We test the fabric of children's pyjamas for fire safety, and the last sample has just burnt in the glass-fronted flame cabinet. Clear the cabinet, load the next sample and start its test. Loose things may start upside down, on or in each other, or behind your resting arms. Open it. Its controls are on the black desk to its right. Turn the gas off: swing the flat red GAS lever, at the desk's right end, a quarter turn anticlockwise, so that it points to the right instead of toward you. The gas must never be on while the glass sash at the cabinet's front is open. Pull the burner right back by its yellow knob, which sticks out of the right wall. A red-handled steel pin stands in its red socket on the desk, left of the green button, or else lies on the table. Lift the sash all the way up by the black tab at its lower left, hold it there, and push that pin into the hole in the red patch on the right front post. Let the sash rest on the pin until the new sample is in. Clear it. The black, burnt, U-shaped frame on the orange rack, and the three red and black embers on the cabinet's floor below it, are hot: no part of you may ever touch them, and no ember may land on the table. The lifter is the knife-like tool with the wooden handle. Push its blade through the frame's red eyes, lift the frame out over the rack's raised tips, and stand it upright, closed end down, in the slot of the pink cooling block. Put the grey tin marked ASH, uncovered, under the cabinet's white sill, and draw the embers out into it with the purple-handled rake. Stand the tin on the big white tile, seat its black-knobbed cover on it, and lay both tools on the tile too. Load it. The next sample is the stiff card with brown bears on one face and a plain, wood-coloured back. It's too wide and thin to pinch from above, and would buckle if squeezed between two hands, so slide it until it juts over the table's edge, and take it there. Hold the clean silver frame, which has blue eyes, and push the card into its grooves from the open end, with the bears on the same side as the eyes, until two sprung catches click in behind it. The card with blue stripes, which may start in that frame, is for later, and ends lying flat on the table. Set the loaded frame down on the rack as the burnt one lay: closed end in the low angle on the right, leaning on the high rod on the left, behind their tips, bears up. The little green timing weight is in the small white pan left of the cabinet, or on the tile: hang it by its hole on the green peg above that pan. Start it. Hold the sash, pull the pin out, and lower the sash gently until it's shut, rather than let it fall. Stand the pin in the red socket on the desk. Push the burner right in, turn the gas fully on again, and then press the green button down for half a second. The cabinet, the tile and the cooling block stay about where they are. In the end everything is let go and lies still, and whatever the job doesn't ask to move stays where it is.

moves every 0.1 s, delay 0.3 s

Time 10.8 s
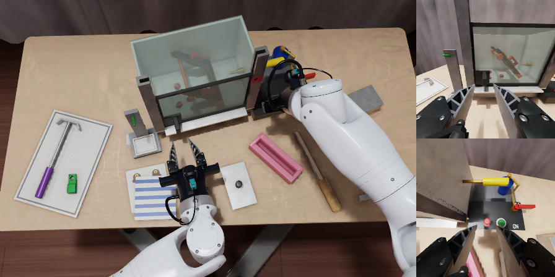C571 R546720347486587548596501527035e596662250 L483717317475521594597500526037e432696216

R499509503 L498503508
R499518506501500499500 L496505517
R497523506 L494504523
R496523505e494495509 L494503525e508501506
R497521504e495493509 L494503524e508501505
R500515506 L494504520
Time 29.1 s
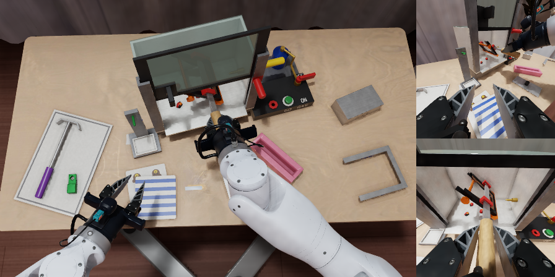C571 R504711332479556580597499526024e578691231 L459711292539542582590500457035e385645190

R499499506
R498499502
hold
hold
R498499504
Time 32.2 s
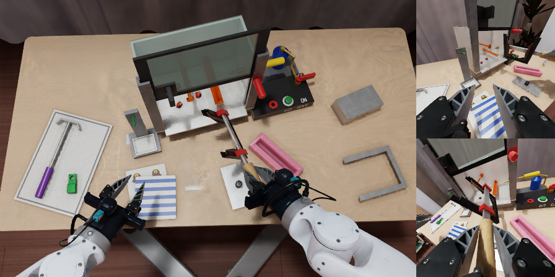C571 R525707297448552568585536539024e617660206 L459711292539542582590500457035e385645190

R551519499490488512490
R549516507490490513490
R546511514490491515490
R537507519492493514490
R530504524494494512490
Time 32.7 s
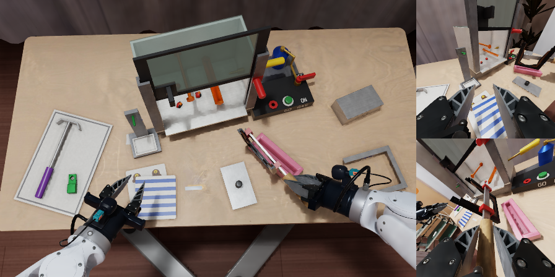C571 R549717293422547541562561549024e622641209 L459711292539542582590500457035e385645190

R514498518498497507490
R503495514501501503490
R499497503
hold
hold
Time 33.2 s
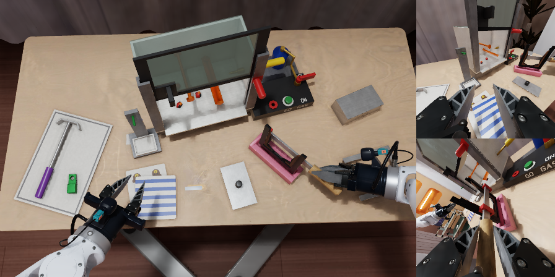C571 R563721299411537525545577546024e615662213 L459711292539542582590500457035e385645190

R499498500
hold
R500504499500501500490
R500509498501502500490
R500514498
R500515499
R499514500
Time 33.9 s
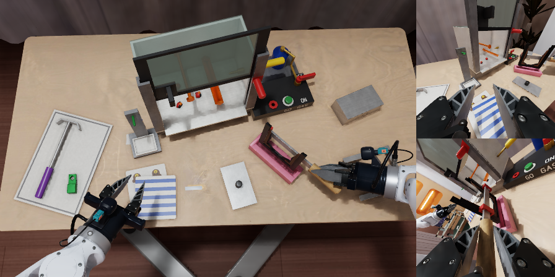C571 R563721299411536526545577546024e615663214 L459711292539542582590500457035e385645190

R499513501
R500511501502500499490
R500509500503500497490
R500508500504500496490
R500509499504500495490
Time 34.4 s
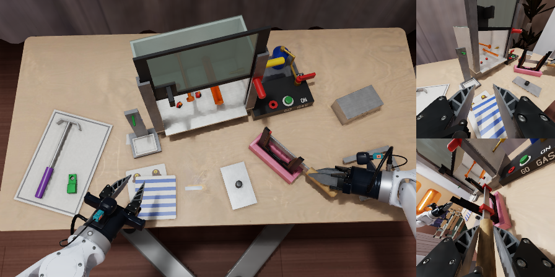C571 R563728299411536527545576546024e613666214 L459711292539542582590500457035e385645190

R500505500502500497490
R500502499
R501502499
R501502499
R501502499
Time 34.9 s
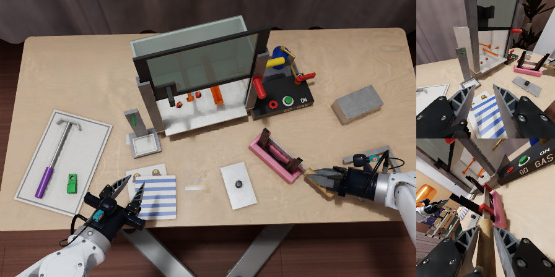C571 R563731299413539529549571550024e613667214 L459711292539542582590500457035e385645190

R501502499
R501502499
hold
R504501496
R507501492
R510501489
R512501487
R517501482
R521501478
R523501476
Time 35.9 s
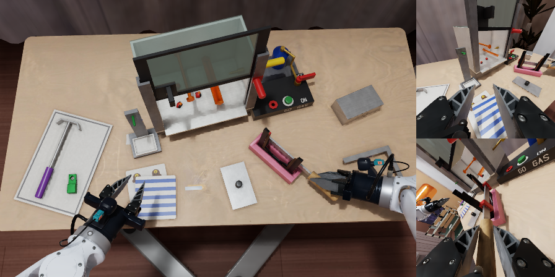C571 R566731296413539529549571551024e614665212 L459711292539542582590500457035e385645190

R523501477
R523500477
R523500477
R523500477
R523500477
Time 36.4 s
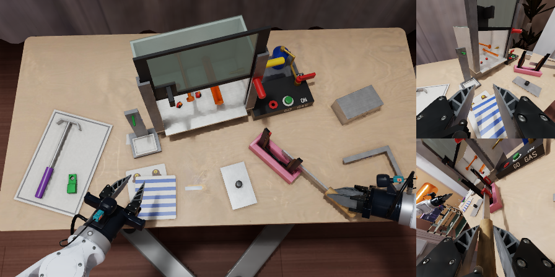C571 R576732286413539529549571551024e617659208 L459711292539542582590500457035e385645190

R521500479
R519500481
R511499490
R505499498
R501498502
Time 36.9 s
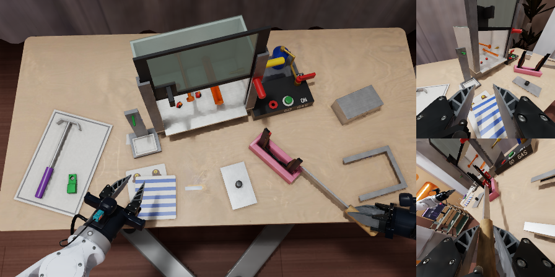C571 R587732274413539529549571551024e620654205 L459711292539542582590500457035e385645190

R500498502
R500498502
R500498502
R500499502
R500499501
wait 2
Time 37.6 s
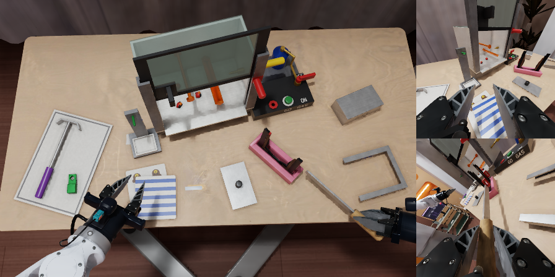C571 R589732273413540529549571550024e620652205 L459711292539542582590500457035e385646190

hold
R495496486503502499490 L514497500498496494500
R490493473507503498490 L527494500497493488500
R485496463505502496490 L546487502496491480496
R481497467505502495490 L555486503495489476500
R474497468507502494490 L560483503496488474494
R471495469509504494490 L560484502495488474500
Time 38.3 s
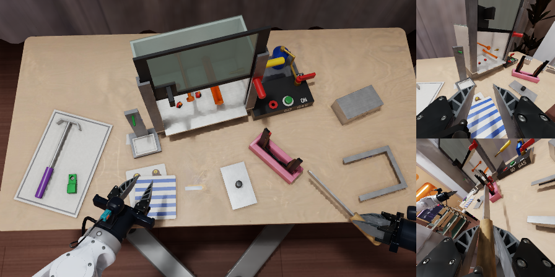C571 R587728269415536538553565555024e622643205 L466710292537541583593489464034e390657186

R462492484512505495490 L558485501495488475500
R455491501515506495490 L554486501495489477500
R456490511515507496490 L542490500496492482500
R460492514513507497490 L530492501498495487500
R460493519513506497490e503522474 L515497500499498494500e513507503
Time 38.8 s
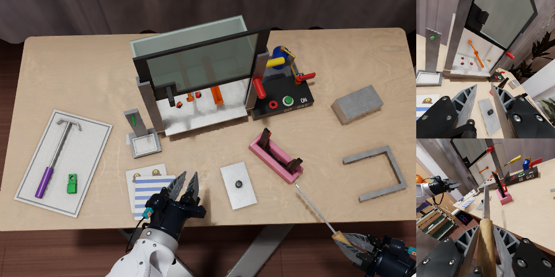C571 R573725260423534554564545562024e622627216 L493704294533531589584448487028e414687182

R460492524514507497490e501531466 L505499500
R457489534517509497490
R453488539518508497490
R450488542519509498490
R449488545519510498490e464582459
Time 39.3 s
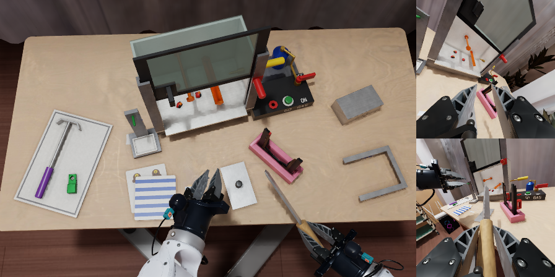C571 R552723268433525570574522564024e622637207 L503701295532528590576435493028e426694182

R449488544519510498490e452582470
R451489543519511498490
R459491534514508499490
R469492525510506500490
R484495513506503500490
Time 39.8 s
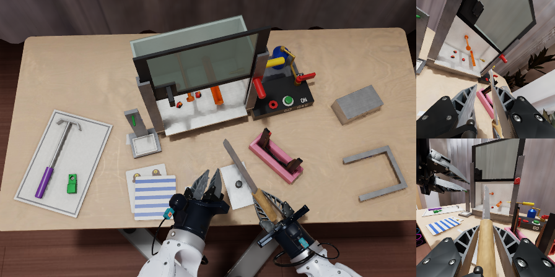C571 R526719287444504583583494556024e610670190 L503702295532528590576435493028e426694182

R494498505
hold
hold
hold
hold
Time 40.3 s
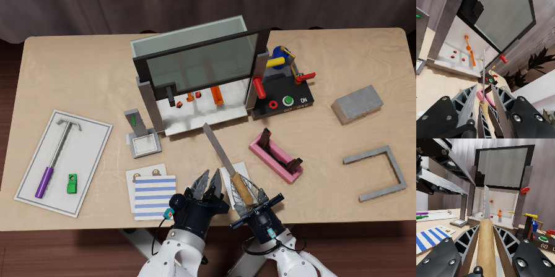C571 R515717294450494586586487549024e597684190 L503702295532528590576435493028e426694183

L504503511500499501500
L508506522
L510505525501499501500
L509504524
L508504519
L507503517
L504501510500499500472
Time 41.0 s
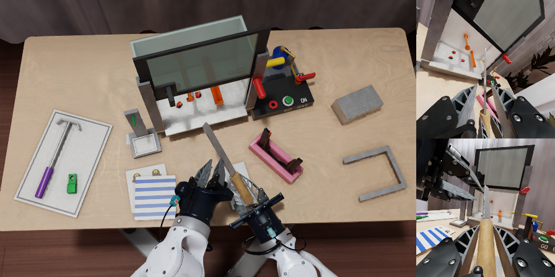C571 R515717295450493586586487549024e597685190 L506704302530529591577437495028e430697188

L501499504500499500472
L500499500500500500486
L500499500500500500495
L500499500500500500495
L500499500500500500495
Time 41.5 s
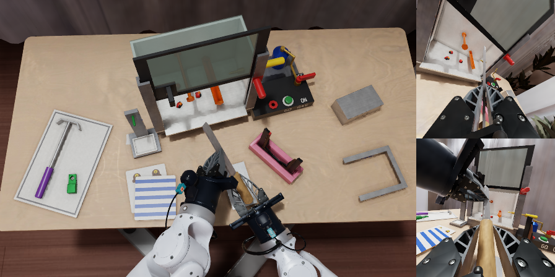C571 R515717294450493586586487549024e597685190 L508706308530529591577437495005e434699193

hold
hold
hold
hold
R500500500500500499518
R500500500500500499518
R500500500500500500514
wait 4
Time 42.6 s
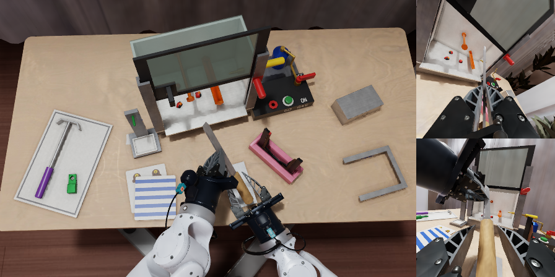C571 R515717294450493586586486549040e597684190 L508705308530529591578437495005e434699193

R506501488
R512502477
R513505473
R512505476
R507503486
R502502495
hold
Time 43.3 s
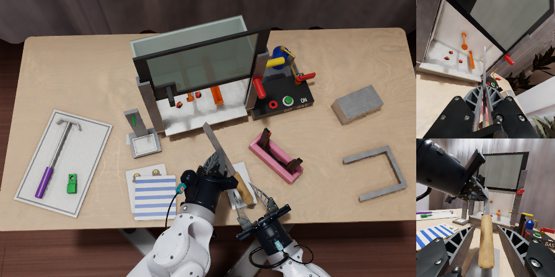C571 R520717287450493586586486549040e601680187 L508705308530529591578437495005e434699193

hold
R506487513497497491500
R512474526494494482500
R519459538496492474508 L484504489494503503496
R522456543495491469508 L469508478487506506496
R528456546497492466510 L451508476484508509496
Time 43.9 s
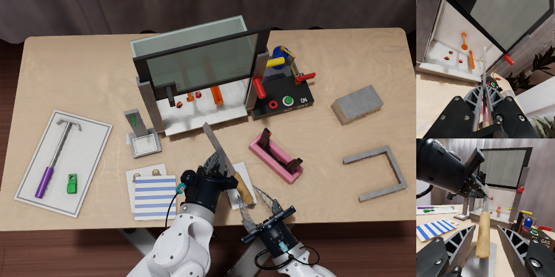C571 R522716288448502585583481552040e606674189 L508705308530529591578437495005e433698192

R533458547499493465506 L443508477483510511496
R540466548498495465509 L436507486486511512496
R545469550498497464506 L434506492489511511496
R551476550498499465510 L432506501492511511496
R551479549497500467507 L432508507495511510496e452448506
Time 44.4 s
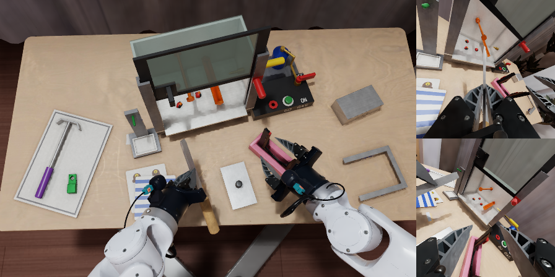C571 R535700310450541576553446565054e619653207 L489711296538556574584445499005e417690188

R552490545493500467510 L431509514497510509496e457446508
R552496543491500468507 L431511516498510509496
R552508538487499470511 L433512521499508508496
R550517533483498471508 L435513524499508508496e481461521
R547527526480496473507 L437512527499507508496e486468528
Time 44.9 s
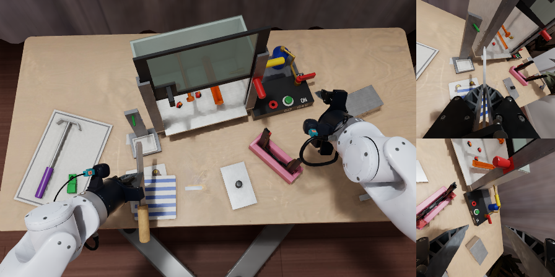C571 R563696332487572568507432573069e616653225 L458714296544570557589457485005e394668190

R543534522477495475500 L436513529498507510496
R539543514475494477500 L440514530496506511496
R532547509475493479500 L443512534496504511496
R523541505480494483500e462499536 L447513535495504512496e509502544
R513532502485496488500e466498528 L447514535493503514496e512498550
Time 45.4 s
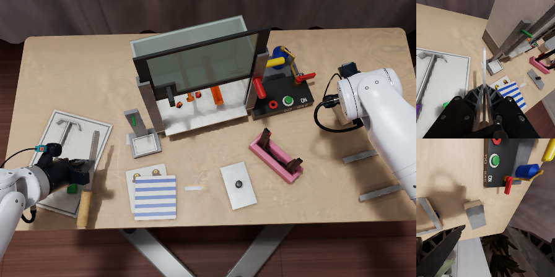C571 R590711345527588540471468590081e603653248 L426722306541578546591469471005e387655201

R506513503493498494500 L447516535491500516496
R500503502 L451517535491498517496
R499499502 L464514528492498514496
L473510522494498511496
L486505513497499506496
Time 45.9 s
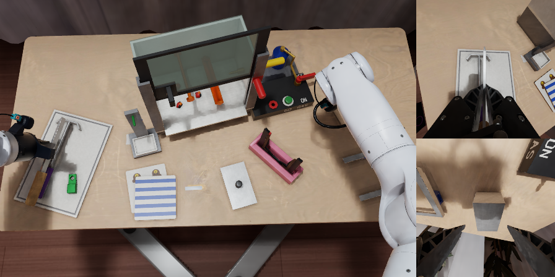C571 R600727347545587520460500592081e587653261 L396732319521593531595489469005e393657223

L497500505
hold
hold
hold
R503511502 L499508499500499500496
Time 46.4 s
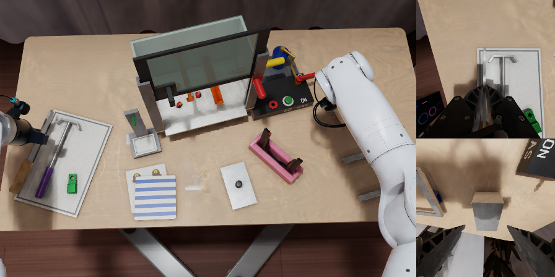C571 R600727347545587520460500592081e587654261 L387736326508597524596499471005e400656239

R505521503 L499517499
R506526501 L500518498499499499496
R506526501 L501514498
R505522501 L500510499
R504520500 L501509499
R502512499499500499470 L500505499500499500514
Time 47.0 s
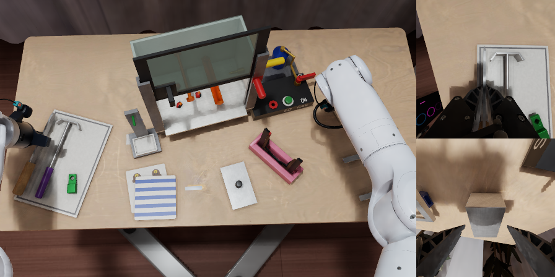C571 R602734349545587521460499592081e583656263 L386741326508597524596499472005e402657240

R500505498499500499470 L500503499500499500510
R499501499500500500483 L500501499500500500506
R500501499500500500487
R501501499500501500487
R501501498500501500487
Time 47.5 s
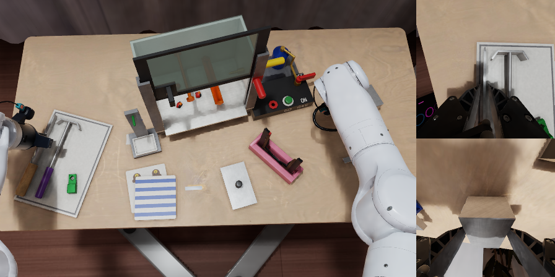C571 R603740350546587520460500592066e577658264 L386744326508597524596499473015e403659240

hold
hold
hold
hold
R500486499 L501485498
